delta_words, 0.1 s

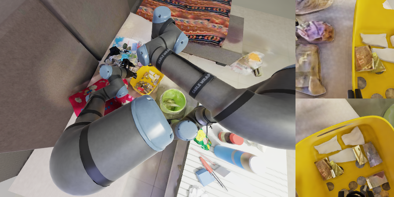R 65 571 446, 0 100 0, 52 0 -86, 26. L -89 684 422, 43 78 45, 81 -11 -58, 4. Camera 785, 3 96 28, 100 -3 0

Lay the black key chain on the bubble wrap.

R left 4 down 1 away 29 ccw 3 close 26 L right 0 close 4
